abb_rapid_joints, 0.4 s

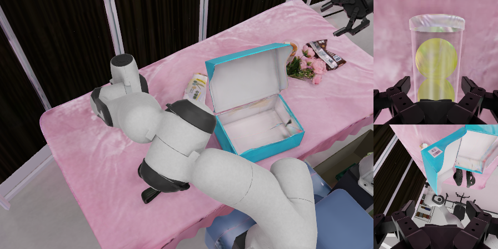R joints 7 -37 -25 -147 47 112 12, 405 -213 420, 30 79 -53, -94 16 -29, 85. L joints 55 52 -46 -100 46 129 -65, 632 402 41, -2 -2 -100, 13 -99 1, 85. Camera -154 637 1213, 48 -28 -84, -51 -86 0
T_ROB_R: MoveAbsJ [7.1,-37.0,-25.2,-147.2,47.0,111.9,11.6], vmax, fine, tool0;
T_ROB_R: g_MoveTo 84.7;
T_ROB_L: MoveAbsJ [54.6,51.7,-46.3,-99.6,46.1,128.7,-65.1], vmax, fine, tool0;
T_ROB_L: g_MoveTo 84.8;

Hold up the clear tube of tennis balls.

T_ROB_R: g_MoveTo 84.8;
T_ROB_L: MoveAbsJ [52.5,53.5,-45.0,-97.2,47.6,129.6,-65.8], vmax, fine, tool0;
T_ROB_L: g_MoveTo 85.0;
